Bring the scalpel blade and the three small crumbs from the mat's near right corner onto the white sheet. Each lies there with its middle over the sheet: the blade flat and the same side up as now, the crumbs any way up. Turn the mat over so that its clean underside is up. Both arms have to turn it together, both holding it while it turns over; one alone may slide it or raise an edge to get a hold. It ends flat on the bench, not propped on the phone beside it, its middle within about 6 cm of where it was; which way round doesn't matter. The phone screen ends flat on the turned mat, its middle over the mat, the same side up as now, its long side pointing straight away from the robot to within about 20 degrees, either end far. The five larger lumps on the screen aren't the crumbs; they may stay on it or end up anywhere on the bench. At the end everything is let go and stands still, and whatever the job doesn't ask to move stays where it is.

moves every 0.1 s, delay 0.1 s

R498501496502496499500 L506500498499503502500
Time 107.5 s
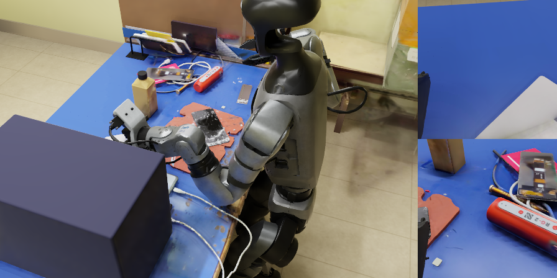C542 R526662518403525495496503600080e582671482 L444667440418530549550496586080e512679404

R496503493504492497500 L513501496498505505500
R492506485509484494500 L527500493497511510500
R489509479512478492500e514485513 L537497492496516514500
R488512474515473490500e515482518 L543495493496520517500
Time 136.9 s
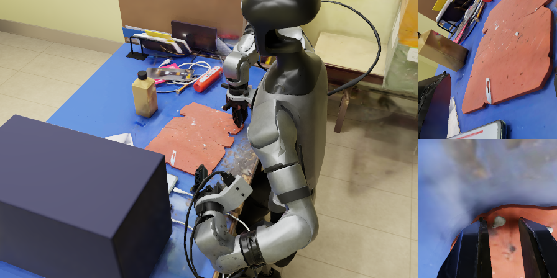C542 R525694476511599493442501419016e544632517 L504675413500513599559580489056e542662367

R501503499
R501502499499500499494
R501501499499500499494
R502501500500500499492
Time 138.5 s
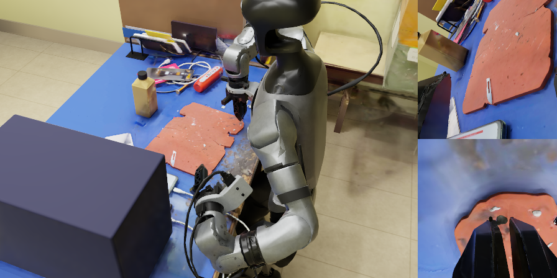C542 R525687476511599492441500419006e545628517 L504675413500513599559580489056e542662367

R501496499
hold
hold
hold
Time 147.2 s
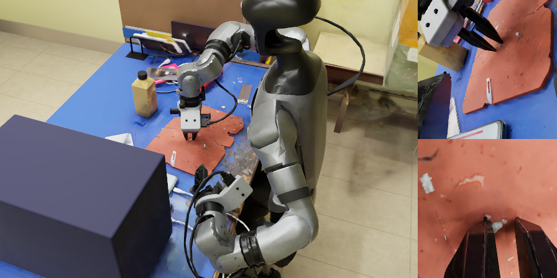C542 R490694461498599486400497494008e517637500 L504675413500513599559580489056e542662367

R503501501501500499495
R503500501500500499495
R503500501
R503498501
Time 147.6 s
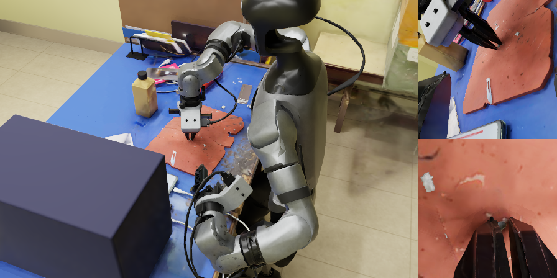C542 R490693461498599486400497494005e517636500 L504675413500513599559580489056e542662367

R502495501500500499504
R502493501
R503488501
R504484501
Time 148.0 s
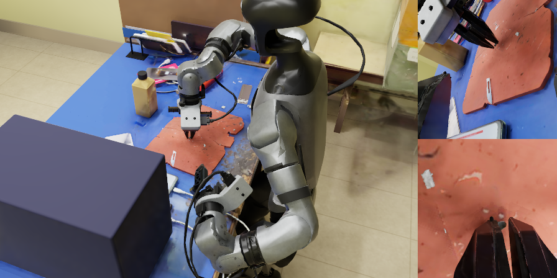C542 R490690461497599487400496493005e517634500 L504675413500513599559580489056e542662367

R504485501
R504489501
R504495501
R503498501
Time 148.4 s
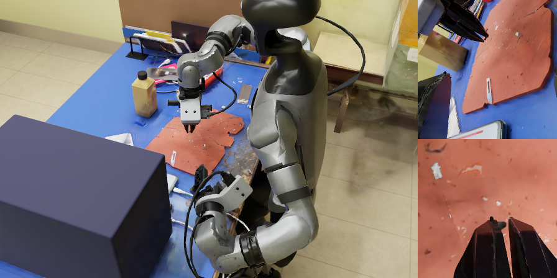C542 R490686461498599487400497493005e517632501 L504675413500513599559580489056e542662367

R503500501
R503500501
R503500501
R503500501
R502500501
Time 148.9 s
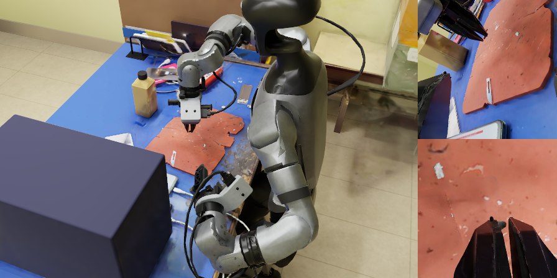C542 R490686461498599487400497493005e517632501 L504675413500513599559580489056e542662367

R502500501
R502501501
R503501501
R503501501
R502501501
R502501501
R500499501499503499500
R497497500499504500500
R486496498495511504504
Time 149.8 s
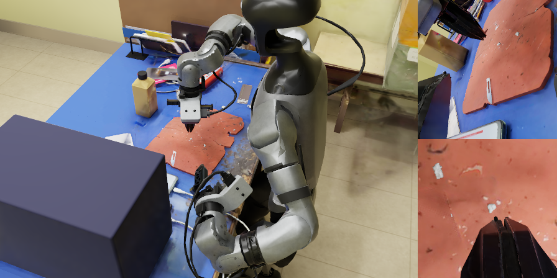C542 R490686461497599486400496495000e516633500 L504675413500513599559580489056e542662367

R476496497493517507500
R466498495489524510500
R500500500500500500500
R500500500500500500500
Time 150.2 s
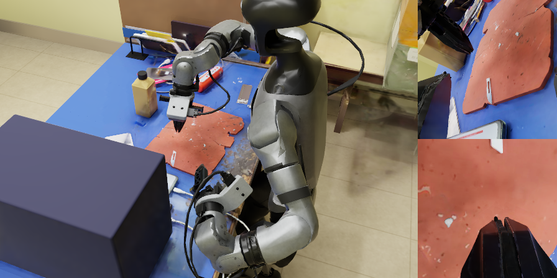C542 R482684460486597481401488510000e516635500 L504675413500513599559580489056e542662367

R503501501
R499504498498503499500
hold
R502502501
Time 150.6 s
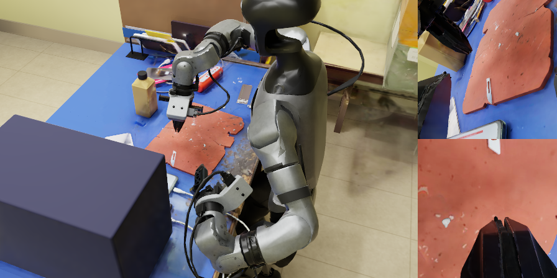C542 R482684460486597481401488510000e516635500 L504675413500513599559580489056e542662367

R503502500
R503502500
R503502500
R506503501501496498517
R509504501503492497517
R516507504507481494511
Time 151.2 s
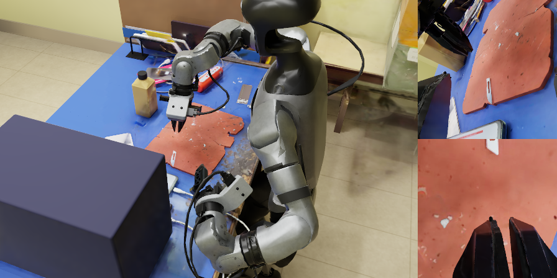C542 R483685459488597481401489506015e516634499 L504675413500513599559580489056e542662367

R519508506510474492500
R521512508511472492500
R520515508511474492500
R514514507508482494500
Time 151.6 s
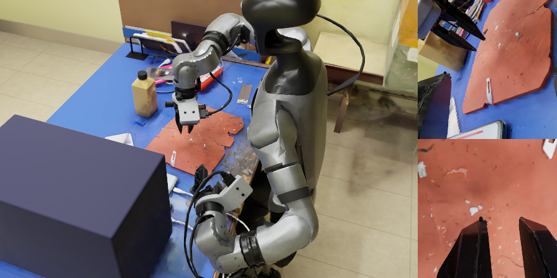C542 R489687460500599490403497474016e516631499 L504675413500513599559580489056e542662367

R509511505505489496500
R506509503502495497500
R503506502
R503505502
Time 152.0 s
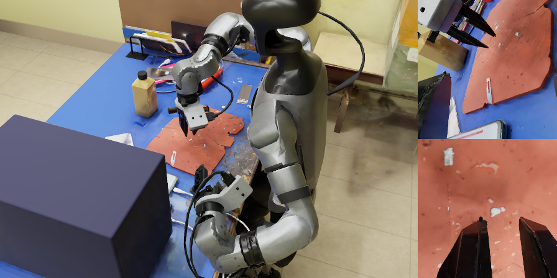C542 R490690461503600493406500465016e515631499 L504675413500513599559580489056e542662367

R503505502
R503505502
R503504502
R503503502
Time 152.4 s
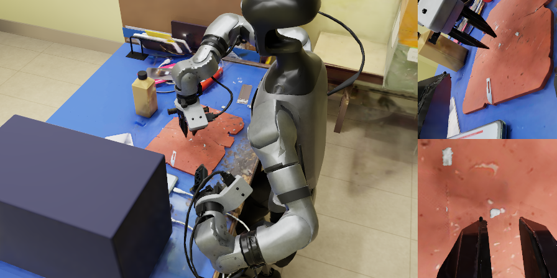C542 R490690461503600494407501464016e515631499 L504675413500513599559580489056e542662367

R503503502
R503503502
R503503502
R503503502
R503503502
R502502501
hold
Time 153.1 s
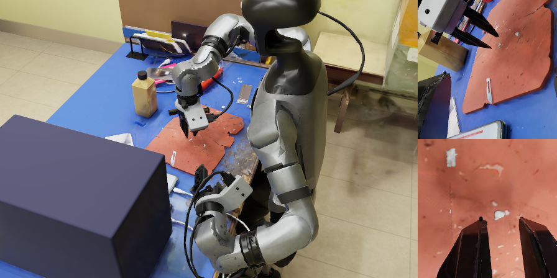C542 R491691461504600494407502465016e515631499 L504675413500513599559580489056e542662367

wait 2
R500503501
R499505501
R499506500
R499505500
R500505499
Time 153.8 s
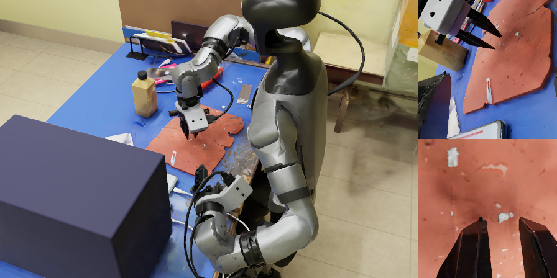C542 R491693462505600494406503465016e515632499 L504675413500513599559580489056e542662367

R500505499
R499504499
R499504500
R499504500
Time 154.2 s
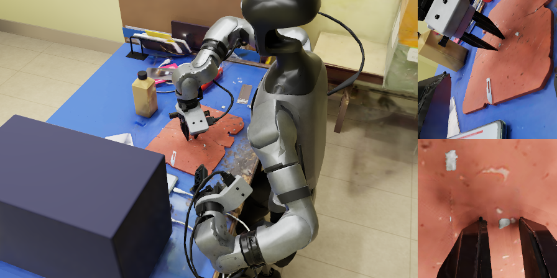C542 R491694462505600494406503465016e515633498 L504675413500513599559580489056e542662367

R499504500
R499504500
R499504500
R499503500500500501494
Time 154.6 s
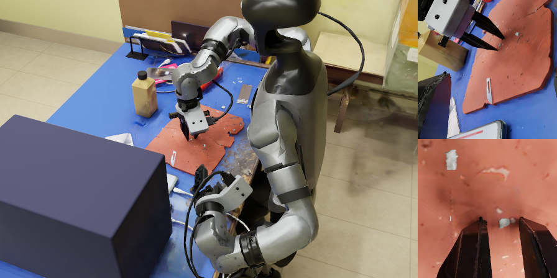C542 R491694462506600494407503465016e515633498 L504675413500513599559580489056e542662367

R499503500500500501494
R500503500500501500493
R502502500500501500495
R503502500
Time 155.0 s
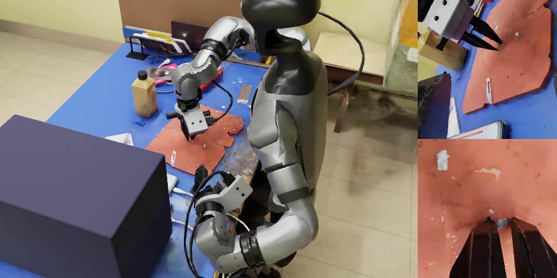C542 R490694461503600493407500464006e515633498 L504675413500513599559580489056e542662367

R503502500
R503502501
R503501501
R503501501500500498508
R503501501
R503502501
R503501501
R503501501
R503501501
R503502501
R503501501
R503501501
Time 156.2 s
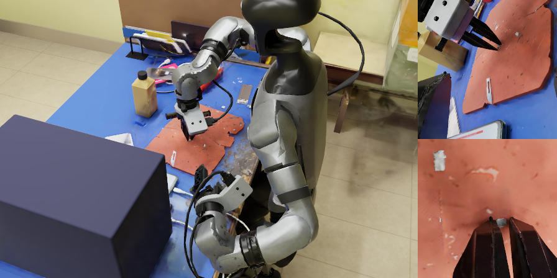C542 R490694461503600493406500465005e515633498 L504675413500513599559580489056e542662367

R503501501
R503502501
R503501501
R503501501
R503500501
R503498501
R503496501
R501494500
R500492499
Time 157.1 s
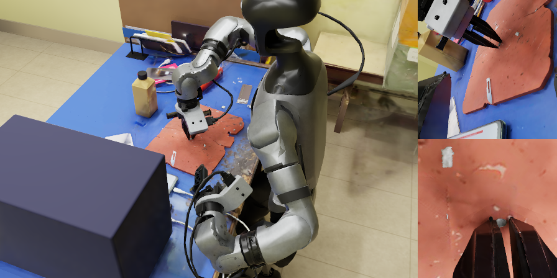C542 R491693462505600495406503465005e515633499 L504675413500513599559580489056e542662367

R499491498
R499493498
R498495498
R498496498
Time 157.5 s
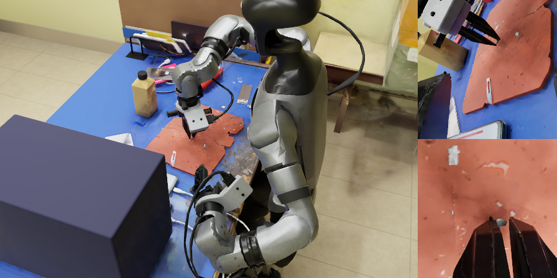C542 R491692462505600495406503465005e515632499 L504675413500513599559580489056e542662367

R498496498
R498497498
R498497498
R498497498
R498497498
R498497498
R498497498
R498497498
R498497498
R499497499
R499498499
hold
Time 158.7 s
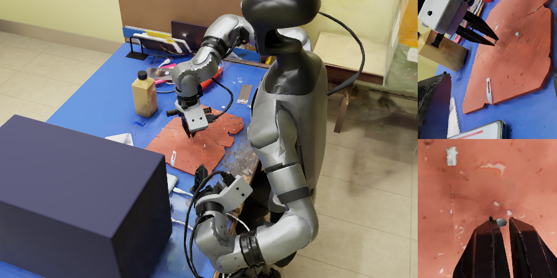C542 R491691462505600494406502465005e515632499 L504675413500513599559580489056e542662367

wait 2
R496498499499503502500
R493497498498505503500
R484497497494514505500
R476498496490520508500
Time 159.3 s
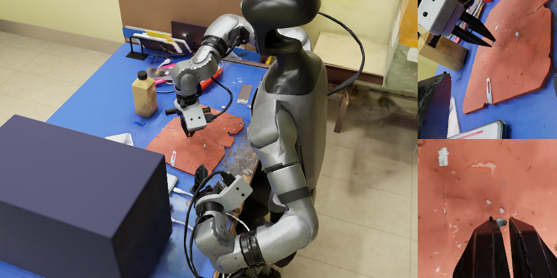C542 R487690461500599489403497474005e515633499 L504675413500513599559580489056e542662367

R468499494487527510500
R463499493486530511500
R460498493485532512500
R459498494485533513500
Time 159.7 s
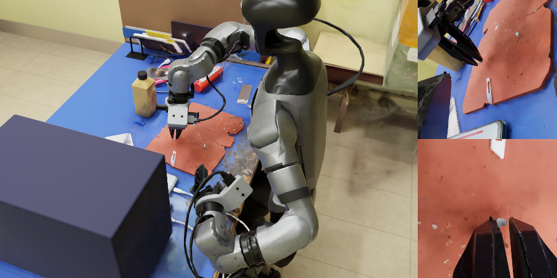C542 R477691459483596478401484506005e516639498 L504675413500513599559580489056e542662367

R460497495485533513500
R459496496485533513500
R459496497485533513500
R459497497485533512500
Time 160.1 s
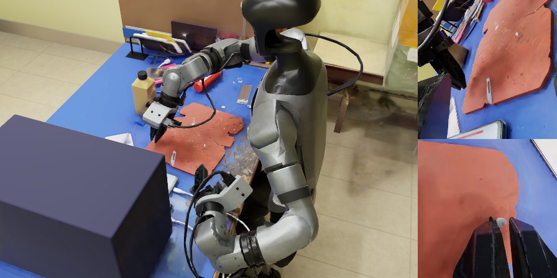C542 R463690455459587471415475547005e516648492 L504675413500513599559580489056e542662367

R460497499486533512500
R460497501487532512500
R464499503490527511500
R468502503493522509500e500511471
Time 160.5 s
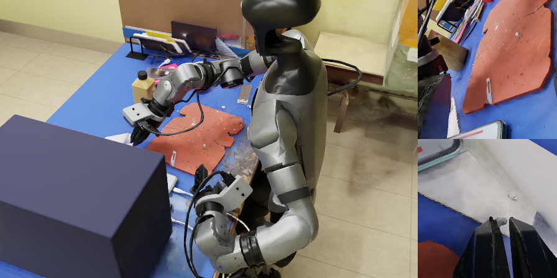C542 R450690453439575476442478578005e515655483 L504675413500513599559580489056e542662367

R478503502496513506500
R486504502499507504500
R493502502501502503500
R497499497
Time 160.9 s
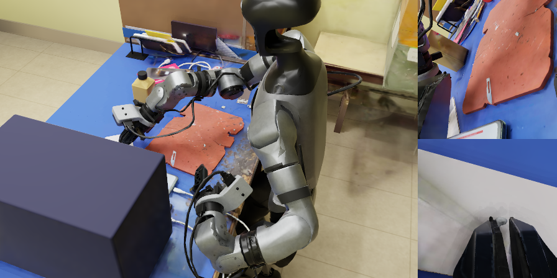C542 R444692454433572481454480587005e515657477 L504675413500513599559580489056e542662367

R498497496502498502514
R499497496502499502511
R499497496502498502506
R499496495502498502500
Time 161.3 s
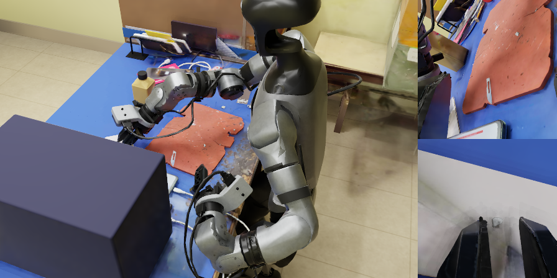C542 R444692454433572482455480587017e515657477 L504675413500513599559580489056e542662367

R500496495502498502500
R499496495502498502500
R499496495502498502500
R499497496502498502500
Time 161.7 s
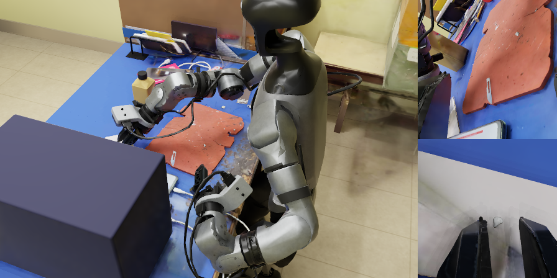C542 R444692454433572482455480587017e515657477 L504675413500513599559580489056e542662367

R499496496502498502500
R499496496502498502500
R499496495502498502500
R499496495502498502500
R499496496502498502500
R499497496502498502500
R499497496502498502500
R501493496502497502500
R503490496503495502500
R513487497505488500500
R524488501508482498500
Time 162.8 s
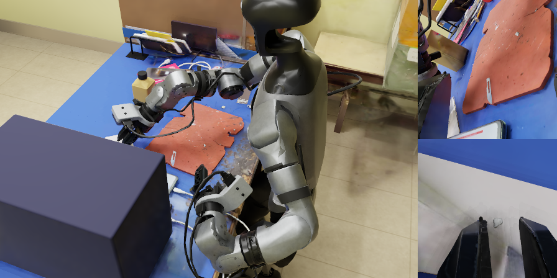C542 R445690455434572481452478585017e516656480 L504675413500513599559580489056e542662367

R537490500511474497500
R548495496513468494500
R554499497514465493500
R557501497514463492500
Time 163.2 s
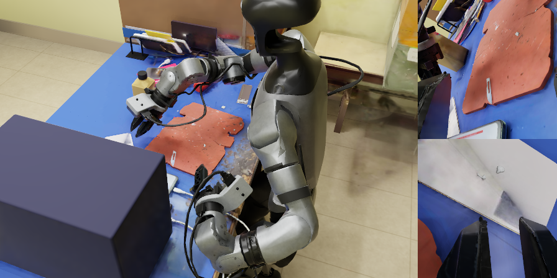C542 R460686460447580473424470558017e519652495 L504675413500513599559580489056e542662367

R556500497514463492500
R556500497513462492500
R556501500513463492500
R556501502513464492500
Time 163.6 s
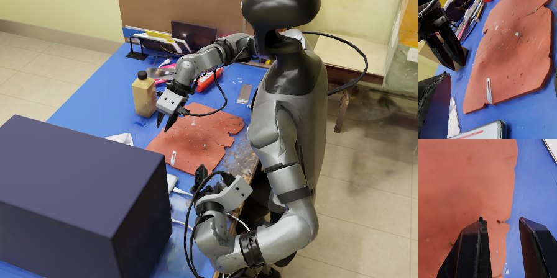C542 R476685463464588469407470523017e524644505 L504675413500513599559580489056e542662367

R556501503514464492500
R554501506514465493500
R554501508514465493500
R554501508514465492500
